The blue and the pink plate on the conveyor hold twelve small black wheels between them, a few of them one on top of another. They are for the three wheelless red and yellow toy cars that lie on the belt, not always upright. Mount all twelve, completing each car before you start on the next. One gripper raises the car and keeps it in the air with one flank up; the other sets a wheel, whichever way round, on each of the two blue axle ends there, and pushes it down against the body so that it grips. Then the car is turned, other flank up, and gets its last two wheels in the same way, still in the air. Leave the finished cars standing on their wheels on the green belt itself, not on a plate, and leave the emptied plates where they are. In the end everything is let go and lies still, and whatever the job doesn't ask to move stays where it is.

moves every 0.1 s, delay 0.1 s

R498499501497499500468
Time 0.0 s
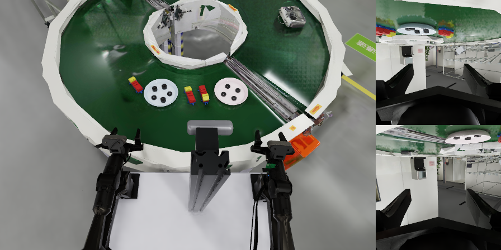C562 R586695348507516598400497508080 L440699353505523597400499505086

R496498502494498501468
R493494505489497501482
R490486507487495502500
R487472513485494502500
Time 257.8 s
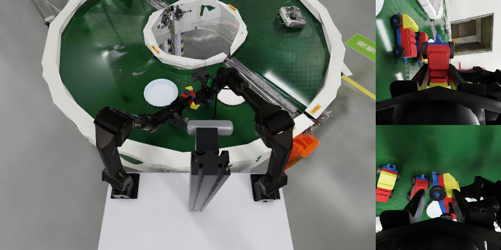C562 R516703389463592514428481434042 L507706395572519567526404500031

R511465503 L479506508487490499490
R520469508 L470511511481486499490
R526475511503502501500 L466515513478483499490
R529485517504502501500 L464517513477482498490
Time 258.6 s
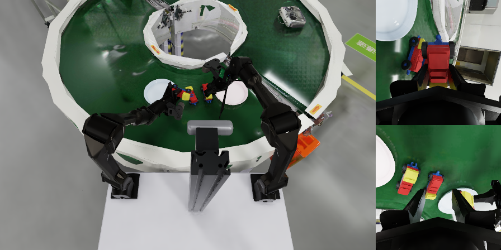C562 R528696396466592519424485437042 L492705404552537577512408537031

R494520543510515496500 L469517508480483496490
R493518537509513496500 L475517505483487498490
R492515539511513496500 L475517504483486498490
R492514542512514496500 L473517504483485497490
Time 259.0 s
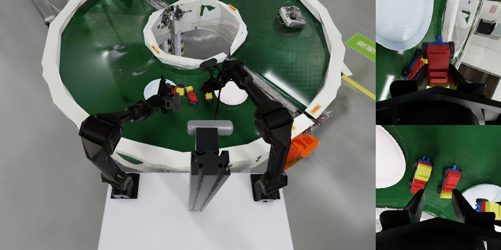C562 R526705406475593528415493448042 L485705408542546578498414551031

R494507536512511498500 L476517502485488499490
R497500525509507499500 L474516502484487497490
R499492516508502500500 L473517503483485496490
R500488513507501500500 L470517504481482496490
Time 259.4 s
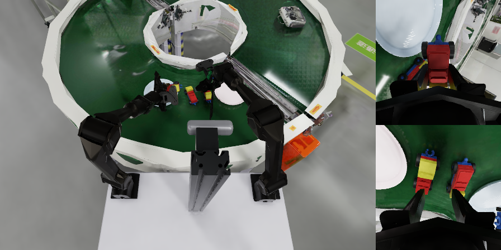C562 R525711411481592534410498456042 L479705411534553578483422560031

R499487512507500500500 L469518504480482496490
R499487512507500501500 L469520503479481495490
R500488512507500501500 L469523501478481494490
R500490510505500501500 L470525500478481494490
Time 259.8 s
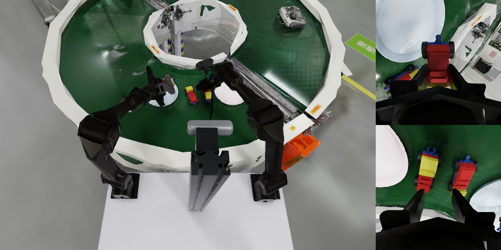C562 R525709413481591537410499456042 L471704416522562575461435565031

R500492506504500500500 L471525499478481494490
R500494503 L472524498479481494490
R500496502 L472523497479480494490
R500497500 L471523497480480494490
